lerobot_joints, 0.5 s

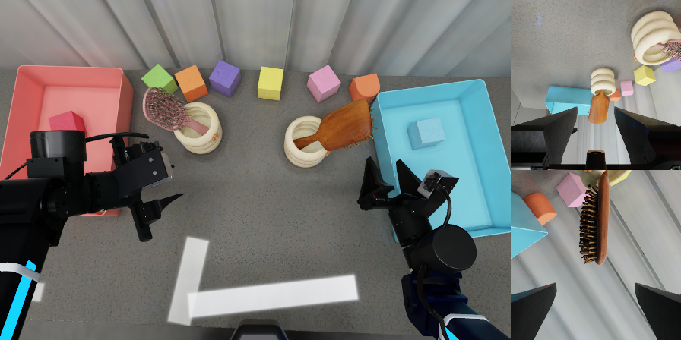R joints -3 104 33 59 -15 27, 453 -218 215, 95 23 -22, -8 84 53, 80. L joints 3 107 83 -49 41 67, 410 160 254, 25 -64 -73, 93 36 0, 50. Camera 308 6 855, 20 2 -98, 2 -100 -2
{"right_j1.pos": -2.5, "right_j2.pos": 104.2, "right_j3.pos": 33.3, "right_j4.pos": 59.2, "right_j5.pos": -14.7, "right_j6.pos": 27.0, "right_grip.pos": 95, "left_j1.pos": 2.9, "left_j2.pos": 106.8, "left_j3.pos": 83.2, "left_j4.pos": -49.2, "left_j5.pos": 40.8, "left_j6.pos": 66.5, "left_grip.pos": 59}

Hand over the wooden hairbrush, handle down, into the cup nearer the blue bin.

{"done": true}
